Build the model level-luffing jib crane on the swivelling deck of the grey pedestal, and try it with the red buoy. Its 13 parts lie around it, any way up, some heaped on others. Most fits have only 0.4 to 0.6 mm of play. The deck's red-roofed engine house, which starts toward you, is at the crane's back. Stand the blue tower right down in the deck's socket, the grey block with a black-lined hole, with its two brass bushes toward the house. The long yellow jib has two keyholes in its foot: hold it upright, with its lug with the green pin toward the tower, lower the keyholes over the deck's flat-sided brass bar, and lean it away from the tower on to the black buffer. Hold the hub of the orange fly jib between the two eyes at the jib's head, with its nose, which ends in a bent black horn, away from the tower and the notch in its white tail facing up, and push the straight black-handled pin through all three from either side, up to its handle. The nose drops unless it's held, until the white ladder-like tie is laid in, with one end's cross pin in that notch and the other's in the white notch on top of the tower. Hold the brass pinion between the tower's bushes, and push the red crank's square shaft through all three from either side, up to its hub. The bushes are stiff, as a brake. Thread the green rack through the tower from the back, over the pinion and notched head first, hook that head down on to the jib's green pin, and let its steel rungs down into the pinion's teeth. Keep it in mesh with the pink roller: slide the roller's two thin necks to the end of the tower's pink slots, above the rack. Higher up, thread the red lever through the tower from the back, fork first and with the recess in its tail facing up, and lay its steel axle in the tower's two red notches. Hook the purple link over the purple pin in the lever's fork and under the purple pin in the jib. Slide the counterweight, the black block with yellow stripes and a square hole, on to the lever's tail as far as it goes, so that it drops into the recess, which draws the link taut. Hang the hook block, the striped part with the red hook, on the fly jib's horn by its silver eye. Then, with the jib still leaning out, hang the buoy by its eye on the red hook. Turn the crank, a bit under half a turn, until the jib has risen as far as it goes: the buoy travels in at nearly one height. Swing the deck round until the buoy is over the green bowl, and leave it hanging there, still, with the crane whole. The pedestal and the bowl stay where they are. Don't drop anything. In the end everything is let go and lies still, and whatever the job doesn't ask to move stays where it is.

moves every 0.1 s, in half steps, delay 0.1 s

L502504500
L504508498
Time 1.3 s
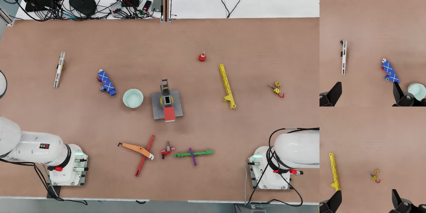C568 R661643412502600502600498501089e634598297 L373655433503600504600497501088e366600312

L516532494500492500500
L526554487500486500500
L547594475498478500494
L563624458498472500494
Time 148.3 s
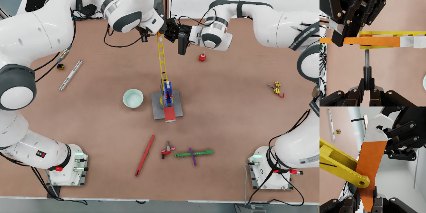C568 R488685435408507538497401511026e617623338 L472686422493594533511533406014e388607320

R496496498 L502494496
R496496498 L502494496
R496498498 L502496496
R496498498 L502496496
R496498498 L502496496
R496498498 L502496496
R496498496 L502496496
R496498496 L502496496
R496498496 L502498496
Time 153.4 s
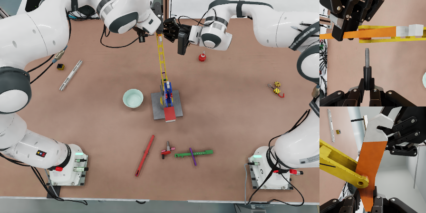C568 R488685435408507538497401512026e617623338 L469684421494594533511534407014e386605317

L522502509
L522504509
L522504509
L522504509
L520504509
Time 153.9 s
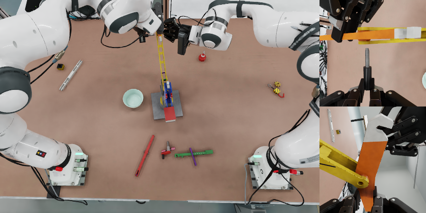C568 R488685435408507538497401512026e617623338 L470684421494594533510534406014e386605317

L512502510
L506502508
R496500498 L502498504
R496498496
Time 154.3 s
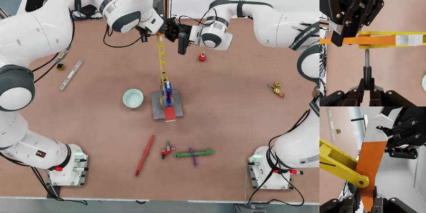C568 R488685435408507538497401512026e617623338 L472685422495594533511533406014e388606319

R496498496
R496500496 L492498498
R496500498 L492500498
L492500498
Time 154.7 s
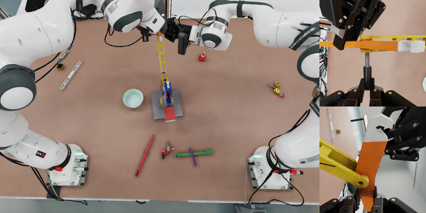C568 R488685435408507538497401512026e617623338 L473685422495594533511534407014e388607320

L494500498
L494500498
L494500498
L494500498
L494500498
L494500498
L494500498
L494500498
L494500498
L494500498
L494500498
L496500498
L496500498
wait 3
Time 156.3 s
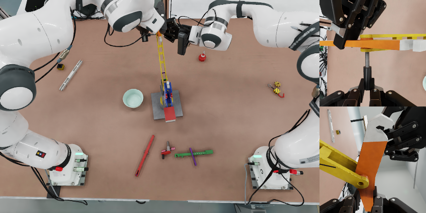C568 R488685435408507538497401512026e617623338 L472685422494594533511534407014e388606320

hold
hold
L504498500
L504498500
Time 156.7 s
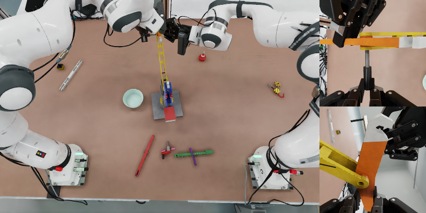C568 R488685435408507538497401511026e617623338 L472685422493594533511534407014e388606319

L504498500
L506498500
L506498500
L508498502
L510500502
L514500502
L516500502
L518500501
L520500503
L524500503
L528498505
R498500500 L532500505
R496500498 L536500507
R496500498 L540502509
R494500498 L542504511
R492500498 L544506511
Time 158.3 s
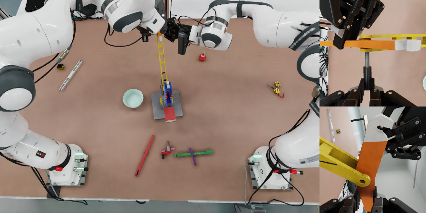C568 R488685435408507538497401511026e617623338 L473684421494594534510535407014e388606319

R490500496 L548506511
R488498494 L550504511
R486498494 L552504510498498500490
R484498492 L554504508
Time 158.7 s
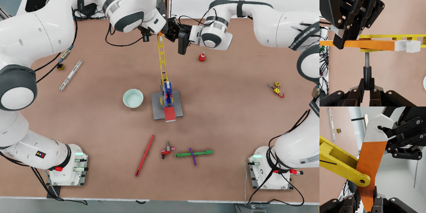C568 R489685436408508539497401511026e617624338 L473684422492594534510535407014e389607320

R484498492 L554504508500496496490
R484498492 L554508508500498492490
R484496492 L556508510500500488490
R484496492 L556508512500504488490
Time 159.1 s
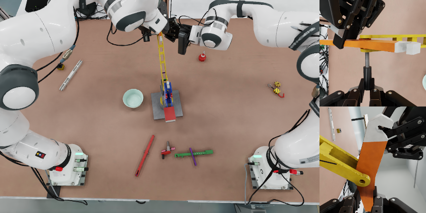C568 R489685436408508539496401511026e617624338 L473684422490594534511535407014e390607321

R484496492 L556508512500506488490
R484496492 L556506514500508490490
R484496492 L558506514500508494490
R484496492 L558504512498506494490
R484496492 L558504512498504496490
R484496492 L558504512498504494490
R484496492 L560506512500504492490
R484496492 L558506512500504492490
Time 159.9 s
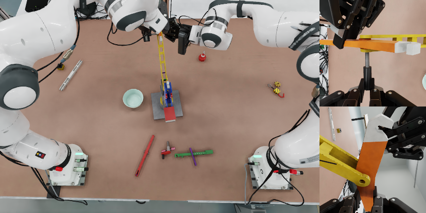C568 R489685436408508539496401511026e617624338 L473684422490594534511535407014e390608321

R484496490 L558506512500504490490
R484496490 L558506512500504490490
R484496490 L558506512500504490490
R484496490 L558506512500504490490
R484496490 L558506512500504490490
R484496490 L558506512500504490490
R484496490 L558506512500504490490
R484496490 L558506512500504490490
R484496490 L558506512500504490490
R484496490 L556506510500504490490
R486494490 L552506510500504490490
R488494490500500502490 L538506509500504490490
R490492490 L526506507500504490490
R492492488 L512506504500504490490
R496490488500502504490 L500504502500506490490
R498488488 L498504500500504492490
R502488488 L496502500498504494490
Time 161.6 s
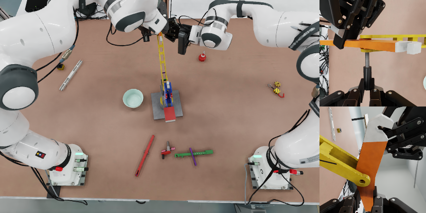C568 R488685436408508539496401511026e617624339 L473684422491593535511535407014e389607320

R504488490 L500502500498502494490
R508488496498504504490 L506502500498502494490
R510490500498504504490 L508502500496502494490
R510492502498504504490 L508502500496502494490
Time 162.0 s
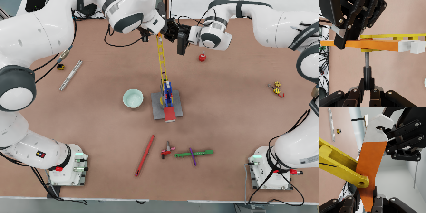C568 R488685435408508538496401511026e617624338 L472685422492593535511536407014e388606319

R510494502498504504490 L508500500496502496490
R510496502498504504490 L508500500496502496490
R510498500498504504490 L508500500496502496490
R510498498498504504490 L508500500
R510496496498504504490 L508500500
R510496494498504504490 L508500500
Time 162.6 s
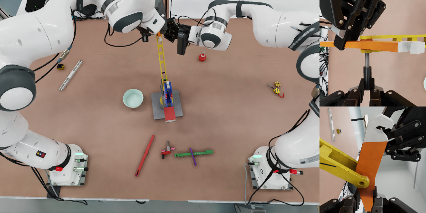C568 R487685435408508538496401511026e617624338 L473685422494594534511535407014e388606320

R510494494 L508500500
R510492494 L510500500
R510492496 L510500500
R510494498 L510500500
R508494498 L508498500
R506494498 L508498500
R506494498 L510498500500500502490
R504494498 L510498500498498504490
R504494498 L512498498
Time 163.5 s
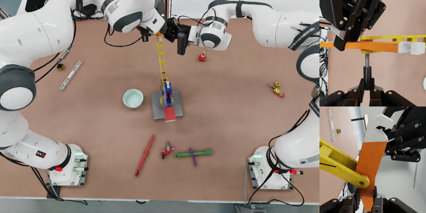C568 R487685435408507539497401511026e617624338 L473685422494594534511534407014e388607320

R502494498 L512498498500496502490
R500494496 L512500498502496498490
R500494496 L508502498504496496490
R498494496 L508502498504498494490
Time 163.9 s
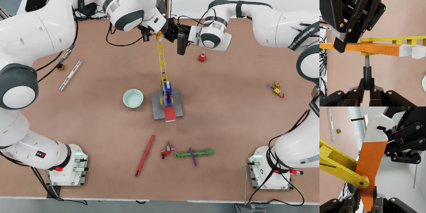C568 R487685435408507539497401511026e617624338 L473685422493594533511533406014e389607321

R498494496 L508504500504500490490
R500494498 L504504502504502492490
R502496500 L496502502504506496490
R504498502 L490502502502506502490
